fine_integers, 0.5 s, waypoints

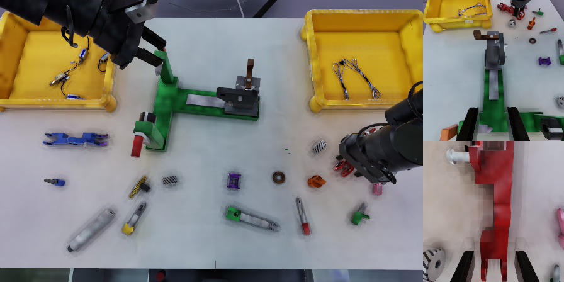R 258 -344 27, -2 3 -100, -73 -68 0, 44. L 446 111 209, -8 -72 -69, -99 11 0, 29. Camera 143 3 602, 29 0 -96, 1 -100 0
25821,-34383,2694,-28673,12479,478,4371,44572,11088,20860,16394,-18267,6950,2880

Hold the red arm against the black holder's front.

25817,-34305,1650,-28673,12439,491,4420,44572,11087,20861,16402,-18262,6952,2926
